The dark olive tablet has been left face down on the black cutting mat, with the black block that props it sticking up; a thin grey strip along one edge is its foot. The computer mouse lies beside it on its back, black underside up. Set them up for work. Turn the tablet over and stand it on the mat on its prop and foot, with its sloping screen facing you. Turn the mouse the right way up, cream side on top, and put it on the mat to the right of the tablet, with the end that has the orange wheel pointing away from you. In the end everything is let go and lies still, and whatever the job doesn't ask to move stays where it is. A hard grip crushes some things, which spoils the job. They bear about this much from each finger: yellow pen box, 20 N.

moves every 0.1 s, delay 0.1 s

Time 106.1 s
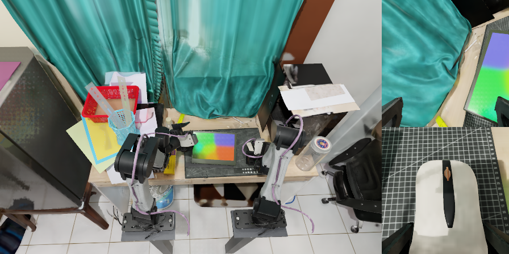C556 R582774391498573568600502502061 L500720392569525568536570438084

R503504500
R502504498
R501504497
R500504497
R500504496
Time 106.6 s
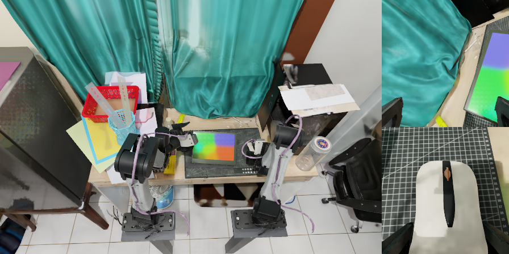C556 R583774392499572569600500501061 L500720392569525568536570438084

R500504496
R499504496
R499504496
R499504496
R499503496
R499503496498500500527
R499503496498500500527
R499501498499499500516
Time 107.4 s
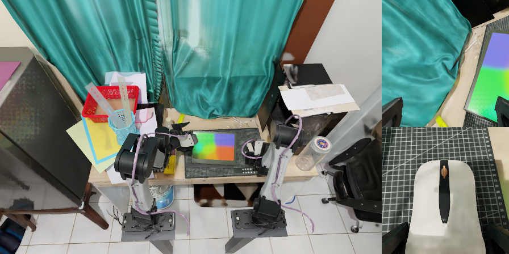C556 R583775390500574567600501500079 L500720392569525568536570438084

R499496503
R499495504
R500494504
R500488502
R500481499
R500468495
R500458493501499500500
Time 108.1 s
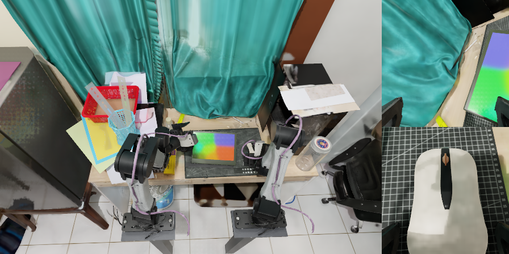C556 R583774388500575566600501499087 L500720392569525568536570438084

R499451488497499500500
R498451482492499500500
R497456474487499501500
R496463466482500501500
R496475464480500501500
